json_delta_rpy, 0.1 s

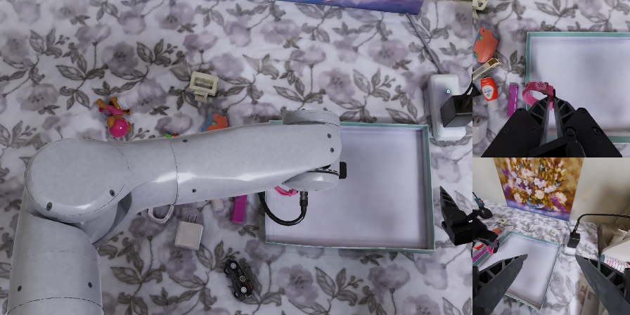R 360 -299 205, 80 22 -56, 28 -96 2, 78. L 398 -55 70, 13 0 -99, 0 -100 0, 5. Camera 97 40 1091, 32 1 -95, 3 -100 0

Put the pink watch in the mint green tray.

{"left": {"position": {"x": -0.4, "y": 0.1, "z": -2.1}, "grip": 0.00}}
